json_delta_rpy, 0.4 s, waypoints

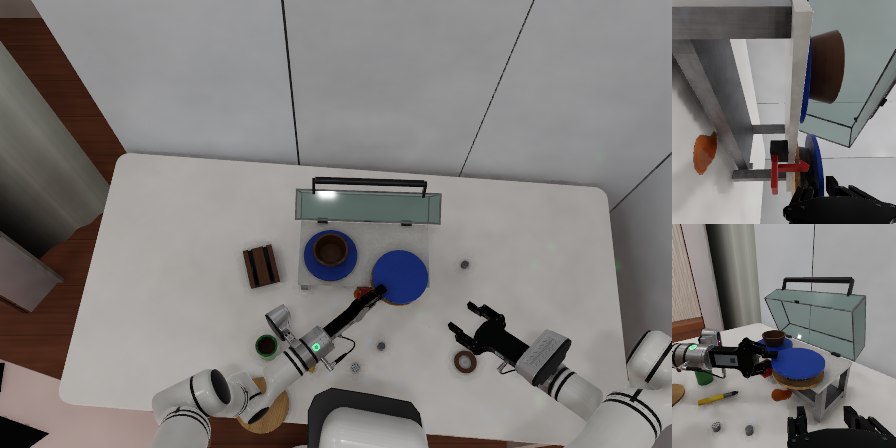R 320 -226 151, 64 64 -43, 71 -71 0, 50. L 376 -64 137, 63 -77 -1, 0 -1 100, 17. Camera 35 32 1284, 39 -1 -92, 0 -100 1

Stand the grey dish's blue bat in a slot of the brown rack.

{"right": {"position": {"x": -0.2, "y": 0.1, "z": -0.2}, "rotation": {"roll": 0.0, "pitch": -0.1, "yaw": 0.0}, "grip": 0.80}, "left": {"position": {"x": 1.2, "y": -0.7, "z": 0.4}, "rotation": {"roll": -0.3, "pitch": -0.1, "yaw": 0.0}, "grip": 0.00}}
